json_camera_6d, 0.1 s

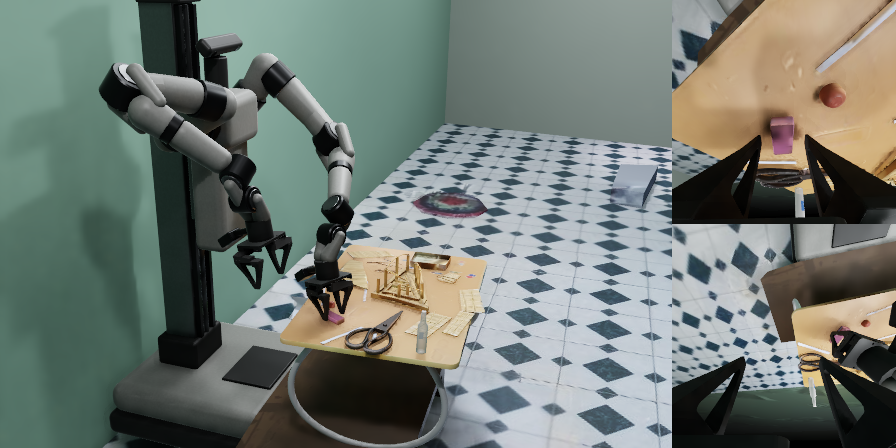R -150 117 1619, 15 95 27, 49 -31 81, 89. L -7 216 1771, 14 97 19, 74 -23 63, 52. Camera 829, 0 -94 -34
{"right": {"position": [-0.150, 0.117, 1.619], "rotation": [-0.857, -0.006, 0.516, 0.493, -0.307, 0.814], "gripper": 0.089}, "left": {"position": [-0.007, 0.216, 1.771], "rotation": [-0.655, -0.051, 0.754, 0.743, -0.226, 0.631], "gripper": 0.052}}

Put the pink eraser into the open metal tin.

{"right": {"position": [-0.150, 0.117, 1.619], "rotation": [-0.856, -0.005, 0.516, 0.493, -0.308, 0.814], "gripper": 0.089}, "left": {"position": [-0.008, 0.218, 1.771], "rotation": [-0.655, -0.049, 0.754, 0.742, -0.231, 0.629], "gripper": 0.051}}
